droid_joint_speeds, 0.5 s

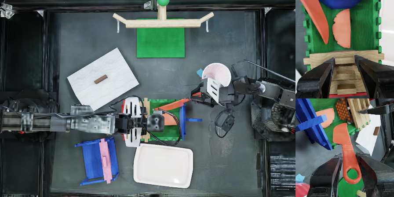R joints -23 -24 52 57 28 -140, 54 -121 158, -12 75 -65, 32 65 69, 21. L joints -3 4 20 2 38 -5, -17 27 109, 0 -43 -90, -100 0 0, 33. Camera 5 0 900, 7 2 -100, -1 -100 -2

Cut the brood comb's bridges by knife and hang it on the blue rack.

[0.02, 0.09, 0.04, 0.31, -0.08, -0.25, 1.00, 0.00, 0.00, 0.00, 0.00, 0.00, 0.00, 1.00]
